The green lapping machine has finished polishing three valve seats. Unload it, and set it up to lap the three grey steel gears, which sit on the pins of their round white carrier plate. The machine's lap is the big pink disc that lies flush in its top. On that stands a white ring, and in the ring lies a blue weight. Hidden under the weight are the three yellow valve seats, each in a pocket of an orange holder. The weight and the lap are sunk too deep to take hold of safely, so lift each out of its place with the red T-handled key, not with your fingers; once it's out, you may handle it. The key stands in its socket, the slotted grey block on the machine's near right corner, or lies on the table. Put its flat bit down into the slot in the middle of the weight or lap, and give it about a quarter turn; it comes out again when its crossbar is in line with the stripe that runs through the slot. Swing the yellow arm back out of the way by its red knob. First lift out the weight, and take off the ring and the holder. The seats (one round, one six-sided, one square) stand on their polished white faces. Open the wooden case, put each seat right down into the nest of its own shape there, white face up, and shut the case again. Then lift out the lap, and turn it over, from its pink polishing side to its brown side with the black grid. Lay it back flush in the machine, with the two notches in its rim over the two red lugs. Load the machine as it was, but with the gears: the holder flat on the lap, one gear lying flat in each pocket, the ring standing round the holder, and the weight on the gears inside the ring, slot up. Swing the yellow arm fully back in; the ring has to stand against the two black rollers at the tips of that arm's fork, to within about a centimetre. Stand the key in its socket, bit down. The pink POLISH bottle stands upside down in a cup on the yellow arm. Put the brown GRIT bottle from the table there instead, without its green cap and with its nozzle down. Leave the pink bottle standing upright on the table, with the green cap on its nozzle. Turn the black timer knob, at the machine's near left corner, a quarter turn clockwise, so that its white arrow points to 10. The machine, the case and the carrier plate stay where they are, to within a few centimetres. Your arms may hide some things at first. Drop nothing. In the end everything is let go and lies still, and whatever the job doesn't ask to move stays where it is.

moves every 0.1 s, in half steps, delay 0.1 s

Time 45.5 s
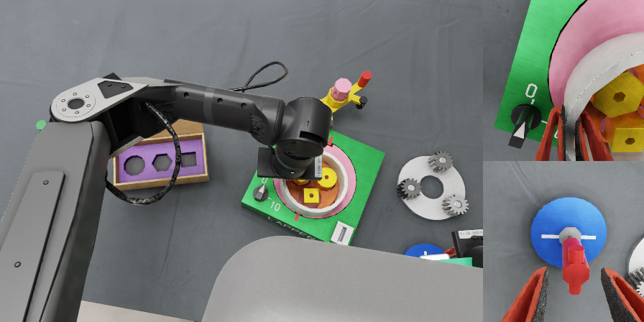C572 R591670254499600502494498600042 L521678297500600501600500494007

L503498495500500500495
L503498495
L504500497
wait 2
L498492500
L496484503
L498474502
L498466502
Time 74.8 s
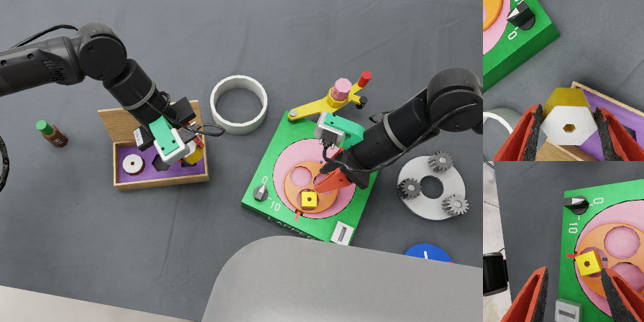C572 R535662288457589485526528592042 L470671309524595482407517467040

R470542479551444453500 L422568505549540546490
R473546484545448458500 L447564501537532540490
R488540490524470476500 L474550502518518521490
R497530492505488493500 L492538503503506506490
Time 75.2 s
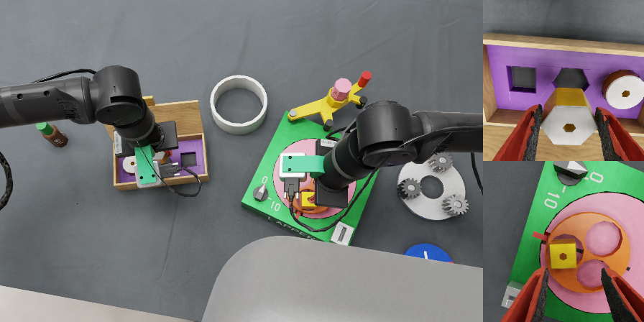C572 R533668287483598501504500600042 L459681309499600501401499486040

R507518503 L499522504
R509510505 L497510507
R507506505 L500506502
R505504505 L500506500
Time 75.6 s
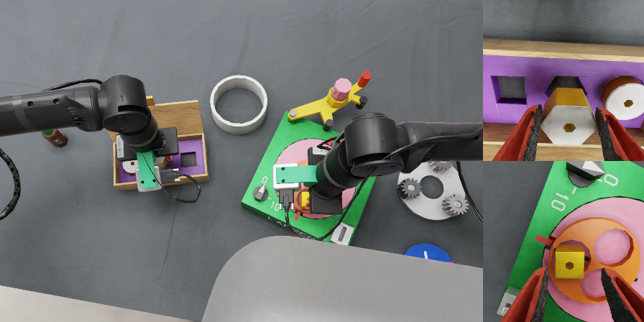C572 R533670287483598501502500600042 L459684310499600501401499486040

R505502503 L498504500
R505502503 L498504500
L498504500
L498504500
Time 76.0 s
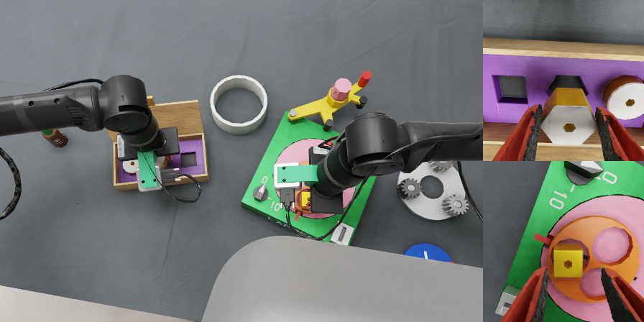C572 R533670288483599501503499600042 L459684311499600501401499487040

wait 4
R499516492 L500512498
R497534484500504500500 L499522496
R495546481 L501524494
R496550487 L501520496
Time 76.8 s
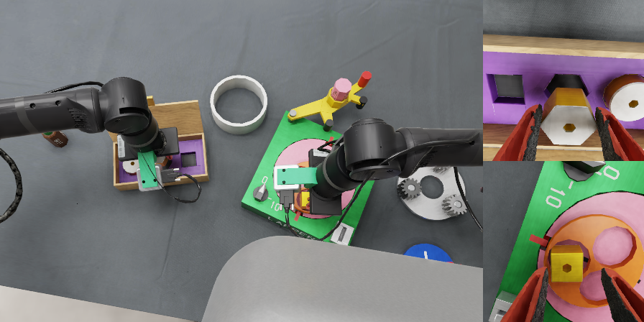C572 R533675287483599503504498600042 L459687310499600501401499486040

R495538493 L502512500
R495526497 L502506500
R493510497498502502472
R495502497498502502472
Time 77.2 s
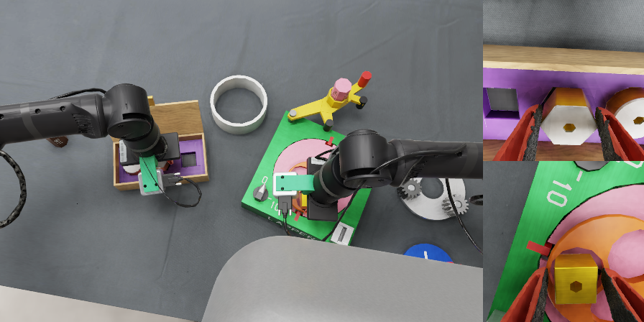C572 R534681286484599502505499600029 L459689310499600501401499486040

R496500499500500502485
R494500499500498502487
R493498497500498502487
R493498497500500502487
R494500499
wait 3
R500492500 L500504500
R504484499 L500506500
R504476501 L500508500
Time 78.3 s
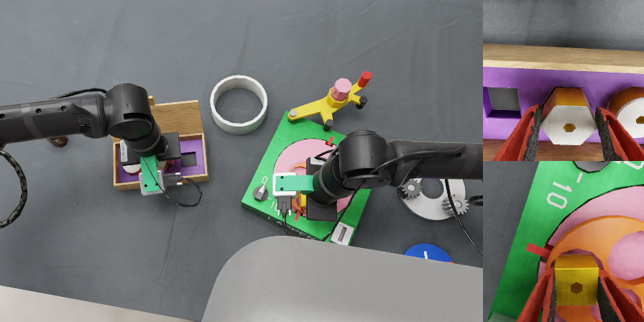C572 R533681286483598502505499600029 L459689310499600501401499486040

R503468504 L500508498
R503464506 L500508498
R505460503 L500510498
R505472503 L500506500
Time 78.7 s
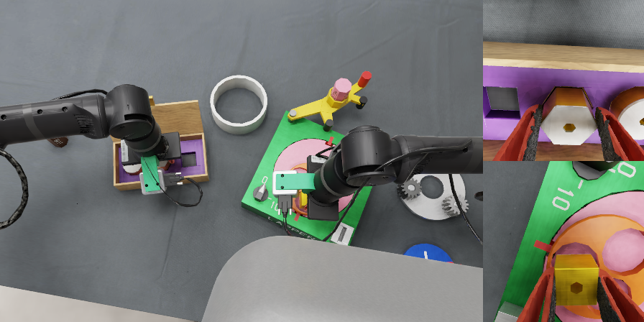C572 R533675286482598501505500600029 L459690310499600502401499486040

R505486505
R507494503
R506496501
R504496501
R504496501
R504496501
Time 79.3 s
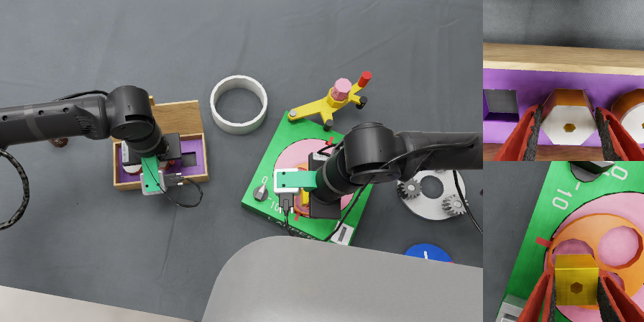C572 R533674286482598502505499600029 L459691310499600501401499487040

hold
hold
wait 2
R503498508489510504490 L500504498
R507496517479520510490 L499510496
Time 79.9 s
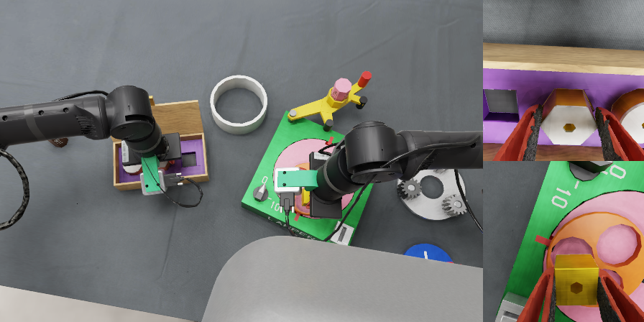C572 R533673285480598496508506600029 L459691310499600502401499487039

R507488527464540516490 L499510496
R506480523449556521490 L499508496
R502476526443564520490 L500504498500500500514
R502474526440566517490 L500504498500500500506
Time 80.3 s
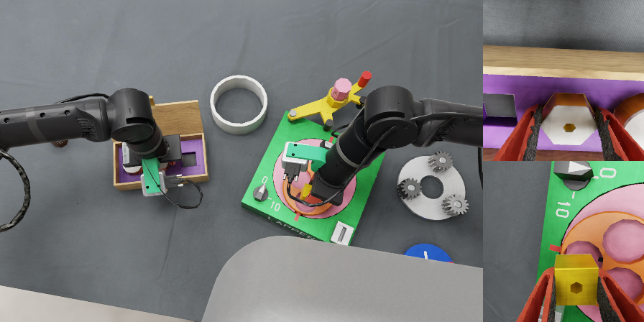C572 R533669288464590474535539585029 L459692310499600502401500487042

R502472524438566515490 L500504498
R500472524438566515490
R500474522435566513490 L498484502
R501474516433564512490 L499466504
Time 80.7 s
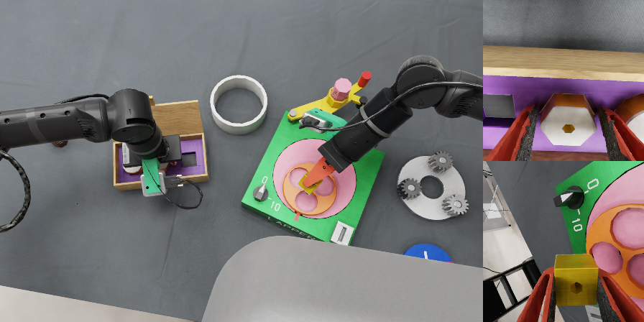C572 R531661292436566460560575528029 L460692310500600501401500487045

R500474514433564510490 L503438508492492499500
R502474514433562510490 L511414514488486500500
R502474512432560508490 L530412509466464502500
R502476510430560508490 L550420497445442501500
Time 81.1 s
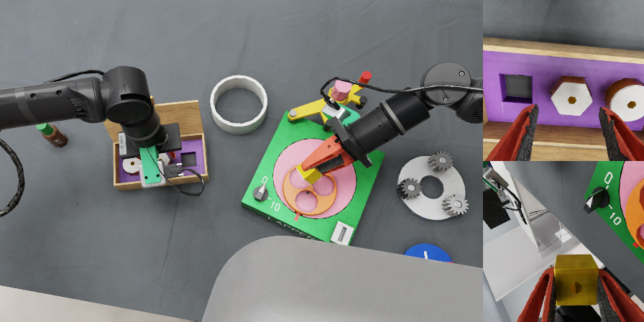C572 R530654294418545465555578470029 L461679309500599487404497474045

R501476508431560510490 L572430492437436499500
R503476506431558510490 L575436489435436499500
R507480507431556510490 L575444487435436501500
R508482509429556510490 L577450487435436501500
